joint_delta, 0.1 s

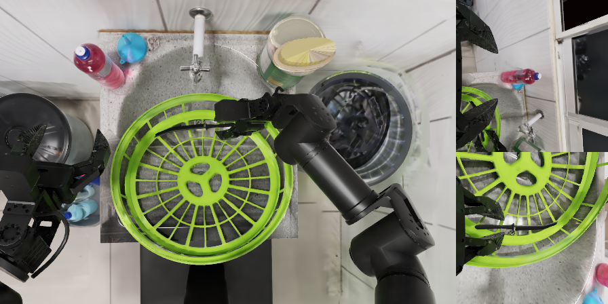R joints -32 -25 55 -73 10 18 60, 401 -41 -77, -9 52 -85, 100 9 -5, 29. L joints 22 19 20 -159 50 78 23, 382 245 201, 81 -7 -58, -11 -99 -3, 95. Camera 308 -10 853, 2 -6 -100, -1 -100 6

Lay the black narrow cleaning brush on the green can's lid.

R496511502524500488496500
